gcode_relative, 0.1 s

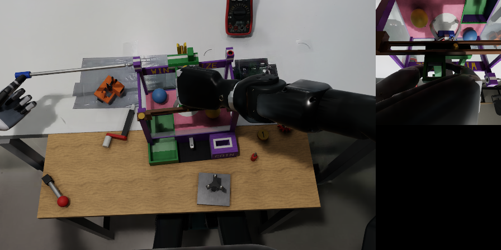R 533 -15 192, 59 3 -81, -6 100 0, 15, tips -6 92 167, -6 133 176, -16 97 119, -34 98 119, -51 98 109. L 587 373 193, 51 -74 45, 70 6 -71, 15, tips -14 97 169, -14 140 176, 1 103 122, 22 107 121, 38 110 118. Camera 149 -7 872, 40 1 -92, -3 -100 -3

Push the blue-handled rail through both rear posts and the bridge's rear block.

T1 G91 G1 X0.0 Y0.0 Z0.0 A0.0 B0.0 C0.0 S0.0
T2 G91 G1 X0.1 Y-1.9 Z0.0 A0.0 B0.0 C0.0 S0.0
